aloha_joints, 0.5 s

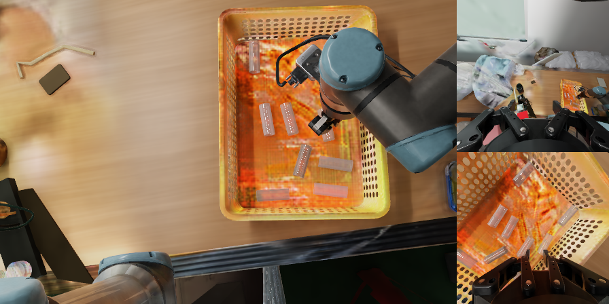R joints 121 -70 108 -127 -93 -182, 403 4 50, 0 -5 -100, 56 -83 5, 35. L joints 0 -87 -27 -158 62 -90, 258 619 707, 47 -4 -88, 0 -100 4, 88. Camera 220 114 906, 17 12 -98, -14 -98 -15
[0.000, -1.524, -0.475, -2.752, 1.085, -1.572, 1.00, 2.117, -1.217, 1.892, -2.217, -1.616, -3.183, 0.40]

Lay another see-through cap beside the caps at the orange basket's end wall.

[0.000, -1.524, -0.475, -2.752, 1.085, -1.572, 1.00, 2.186, -1.347, 2.096, -2.312, -1.573, -3.719, 0.39]
